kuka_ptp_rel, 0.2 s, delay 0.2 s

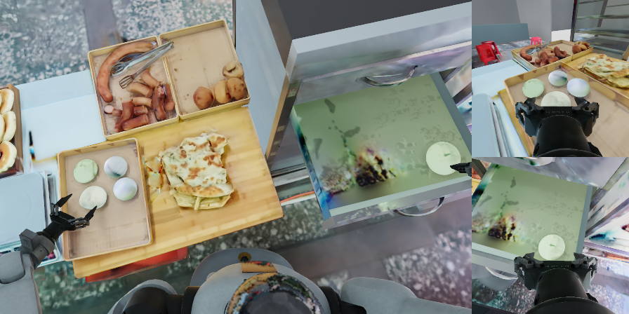R joints -62 -63 -7 92 91 -20 -66, 345 -528 454, 30 15 -94, 47 -88 2, 102. L joints 129 -41 -73 -81 -47 -8 52, 313 574 87, 79 -35 -50, -41 -91 0, 101. Camera 91 46 1241, 31 0 -95, -1 -100 0

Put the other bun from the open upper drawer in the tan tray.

R: PTP_REL {A1 -0.97, A2 1.12, A3 0.41, A4 1.22, A5 0.49, A6 0.11, A7 2.73}
R: GRIP(101.3)
L: PTP_REL {A1 2.85, A2 -0.82, A3 -4.90, A4 -3.37, A5 -0.86, A6 3.10, A7 0.77}
L: GRIP(101.4)
